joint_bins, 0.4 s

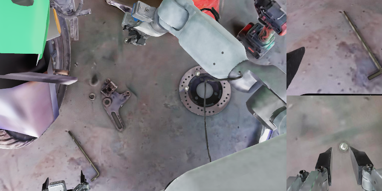R joints -33 82 2 47 -20 -28 -46, 571 -51 55, 26 40 -88, 84 -55 0, 25. L joints 113 -43 -11 -105 -36 -6 -19, 211 283 101, 70 -11 -71, -15 -99 0, 100. Camera 117 67 1201, 21 -8 -97, -35 -94 0

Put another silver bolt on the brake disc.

143 142 128 82 128 150 142 66 128 128 128 128 128 128 128 255
